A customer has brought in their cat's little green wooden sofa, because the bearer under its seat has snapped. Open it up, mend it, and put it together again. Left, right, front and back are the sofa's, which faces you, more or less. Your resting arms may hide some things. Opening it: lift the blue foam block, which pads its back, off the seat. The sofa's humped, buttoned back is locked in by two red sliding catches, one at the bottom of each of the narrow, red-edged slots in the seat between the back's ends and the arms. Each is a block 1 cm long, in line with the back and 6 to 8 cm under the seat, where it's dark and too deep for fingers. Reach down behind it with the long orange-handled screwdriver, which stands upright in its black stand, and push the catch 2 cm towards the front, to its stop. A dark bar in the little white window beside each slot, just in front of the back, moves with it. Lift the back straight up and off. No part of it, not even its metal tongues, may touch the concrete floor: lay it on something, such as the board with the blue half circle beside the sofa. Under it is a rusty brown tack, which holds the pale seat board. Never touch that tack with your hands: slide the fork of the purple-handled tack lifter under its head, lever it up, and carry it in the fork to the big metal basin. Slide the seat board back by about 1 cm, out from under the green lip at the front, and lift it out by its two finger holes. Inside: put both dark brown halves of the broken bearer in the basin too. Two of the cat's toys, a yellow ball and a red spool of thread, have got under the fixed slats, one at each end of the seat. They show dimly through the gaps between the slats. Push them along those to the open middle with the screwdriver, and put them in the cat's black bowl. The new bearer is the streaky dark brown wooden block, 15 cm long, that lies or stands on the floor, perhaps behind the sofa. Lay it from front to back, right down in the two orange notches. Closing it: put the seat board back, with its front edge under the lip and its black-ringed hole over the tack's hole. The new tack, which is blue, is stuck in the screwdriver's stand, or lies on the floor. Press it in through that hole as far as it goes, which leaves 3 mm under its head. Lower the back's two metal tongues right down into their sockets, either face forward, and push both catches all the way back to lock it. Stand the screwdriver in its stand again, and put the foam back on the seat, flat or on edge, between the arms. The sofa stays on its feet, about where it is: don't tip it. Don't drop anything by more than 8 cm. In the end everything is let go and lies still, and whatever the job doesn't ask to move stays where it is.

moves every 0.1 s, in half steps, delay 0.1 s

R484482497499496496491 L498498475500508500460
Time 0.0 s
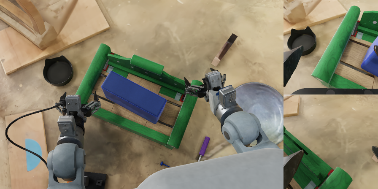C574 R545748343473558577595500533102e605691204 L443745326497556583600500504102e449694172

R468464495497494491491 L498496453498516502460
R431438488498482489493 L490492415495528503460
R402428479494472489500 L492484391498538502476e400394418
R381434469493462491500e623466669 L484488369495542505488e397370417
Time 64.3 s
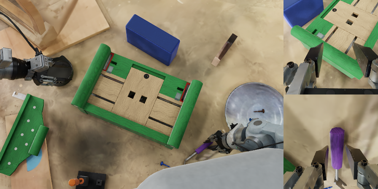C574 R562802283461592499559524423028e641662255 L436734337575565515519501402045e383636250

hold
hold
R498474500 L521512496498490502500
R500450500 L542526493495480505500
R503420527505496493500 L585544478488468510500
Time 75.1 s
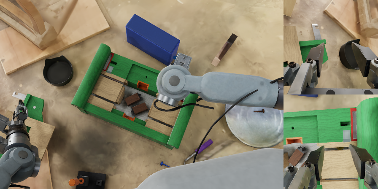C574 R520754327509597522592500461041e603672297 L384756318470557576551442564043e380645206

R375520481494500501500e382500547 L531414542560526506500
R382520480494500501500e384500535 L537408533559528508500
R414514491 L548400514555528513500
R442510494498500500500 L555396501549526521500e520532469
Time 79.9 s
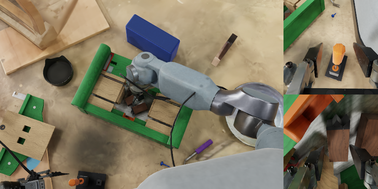C574 R485794329481598491546500411041e571691289 L440738248575565515519501402047e396637164

R502502498
R504502499
R504502499
R504502499
R504502499
R504502499
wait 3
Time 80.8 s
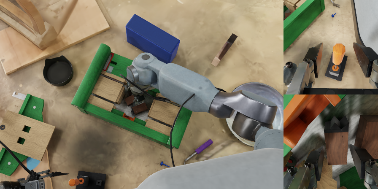C574 R486795329481598490545500411041e571692287 L440738248575565515519501402047e396637164

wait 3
R500500500500500500477
R500500500500500500477
R500500500500500500485
R500500500500500500489
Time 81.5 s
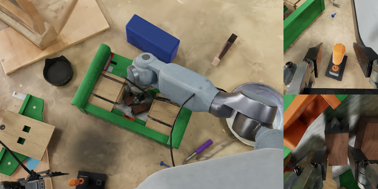C574 R486795329481598490545500411030e571692287 L440738248575565515519501402047e396637164

R500500500502500500489
R500500500502500500489
hold
hold
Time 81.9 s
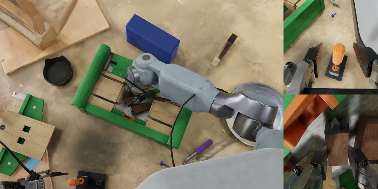C574 R486795329481598491546500411030e571692287 L440738248575565515519501402047e396637164

R498474502
R498450502
R495414503
R496392501
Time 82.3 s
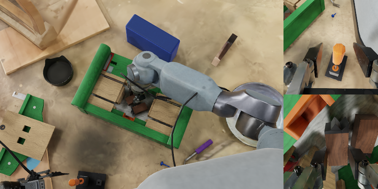C574 R487788328482598490545499411030e574691288 L440738248575565515519501402047e396637164

R516378499502506502490
R539376495502510502490
R577396487502518502490
R597412478501526504490e615488459
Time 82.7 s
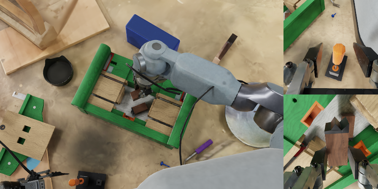C574 R494766328482598492538499408030e587687290 L440738248575565515519501402047e396637164

R622444466502530502490e623492432
R628462465502530502490
R634478464500532502490
R634486466500534502490
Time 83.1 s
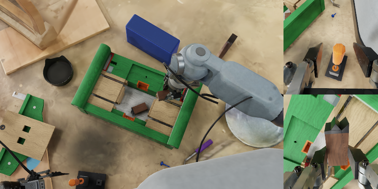C574 R521756323480598497517500401030e610685275 L440738248575565515519501402047e396637164

R636494465500534502490
R640496467502534502490
R642496468500536500490
R642496468500534500490
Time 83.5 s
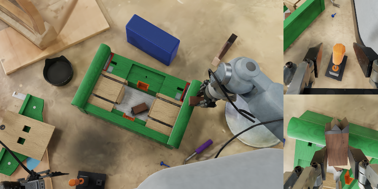C574 R549755316479598502492500400030e625684248 L440738248575565515519501402047e396637164

R639502471502534500490
R645508470500534498490
R639524469500534500490e482494381
R639542471500534500490e456514389
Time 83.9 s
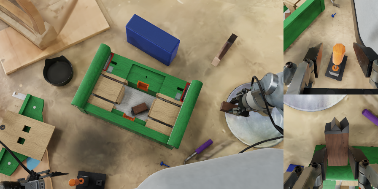C574 R578756311480598508468501405030e631677224 L440738248575565515519501402047e396637164

R620576466498532502490
R610598476498528498490
R585612476496522499490e440542471
R570616480498518502490e433550486
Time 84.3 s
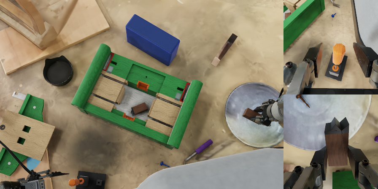C574 R601771306482598512450502413030e623680209 L440738248575565515519501402047e396637164

R539606488498514502490
R524596492498508500490
R503574496
R501562492e469526513
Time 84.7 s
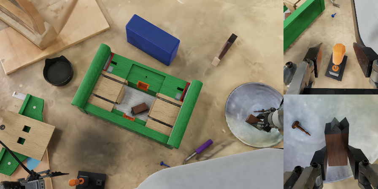C574 R609789305483598513444502417030e614688209 L440738248575565515519501402047e396637164

R500532498e478518508
R498510500
hold
hold
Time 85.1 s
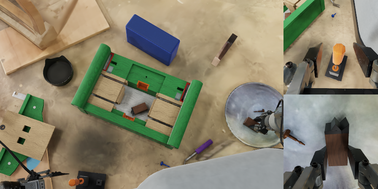C574 R609797304483598512444501417030e610691211 L440738248575565515519501402047e396637164

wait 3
R500500502500500500514
R498500500500500500512
R498500500500500500509
hold
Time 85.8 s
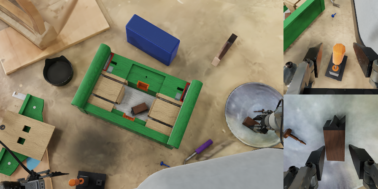C574 R609797304483598513444501417040e610691211 L440738248575565515519501402047e396637164

hold
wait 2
R500474500
R498450500
R486420520507494497500
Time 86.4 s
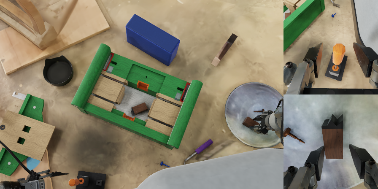C574 R609794303483598512443500418041e611690210 L440738248575565515519501402047e396637164

R469404537511488496500
R437418572522476492500
R414442597531470487500
R393454601530466489500e477528528
